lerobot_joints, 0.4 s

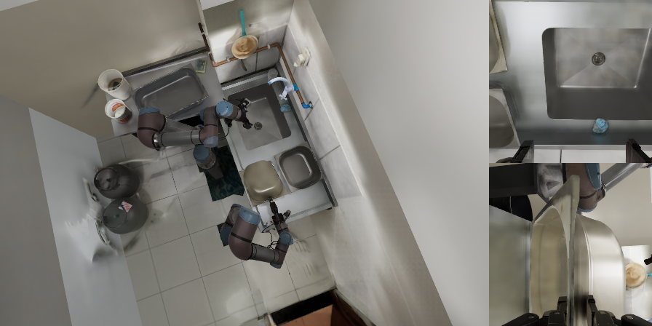R joints 48 -81 129 -58 -44 -79, 346 -163 135, -1 99 -13, 5 13 99, 22. L joints 71 -127 112 -101 -81 -16, 368 349 387, 48 0 -88, 0 100 0, 88. Camera 161 -149 1784, 6 17 -98, 94 -34 0
{"right_j1.pos": 48.1, "right_j2.pos": -81.1, "right_j3.pos": 128.5, "right_j4.pos": -57.9, "right_j5.pos": -43.5, "right_j6.pos": -78.7, "right_grip.pos": 25, "left_j1.pos": 71.1, "left_j2.pos": -127.3, "left_j3.pos": 112.3, "left_j4.pos": -101.5, "left_j5.pos": -80.7, "left_j6.pos": -16.4, "left_grip.pos": 100}

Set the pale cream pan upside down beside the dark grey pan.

{"right_j1.pos": 45.6, "right_j2.pos": -78.2, "right_j3.pos": 129.4, "right_j4.pos": -64.4, "right_j5.pos": -46.2, "right_j6.pos": -76.8, "right_grip.pos": 0, "left_j1.pos": 71.1, "left_j2.pos": -127.3, "left_j3.pos": 112.3, "left_j4.pos": -101.5, "left_j5.pos": -80.7, "left_j6.pos": -16.4, "left_grip.pos": 100}
